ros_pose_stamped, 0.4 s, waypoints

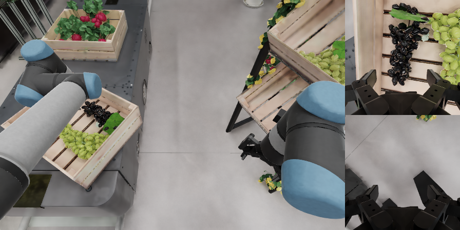R 326 -248 286, -2 1 -100, -66 -75 1, 85. L 661 375 175, 16 -8 -98, -89 42 -17, 85. Camera 148 -9 800, 57 0 -82, 0 -100 0
right_pose: {position: {x: 0.3257, y: -0.2482, z: 0.2863}, orientation: {x: -0.935, y: 0.354, z: 0.009, w: 0.001}}
right_gripper: {position: 0.0849}
left_pose: {position: {x: 0.6610, y: 0.3746, z: 0.1751}, orientation: {x: -0.533, y: 0.842, z: -0.074, w: 0.046}}
left_gripper: {position: 0.0849}

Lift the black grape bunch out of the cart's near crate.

right_pose: {position: {x: 0.3555, y: -0.2403, z: 0.2913}, orientation: {x: -0.923, y: 0.376, z: -0.078, w: 0.033}}
left_pose: {position: {x: 0.6619, y: 0.3719, z: 0.1602}, orientation: {x: -0.533, y: 0.842, z: -0.074, w: 0.046}}
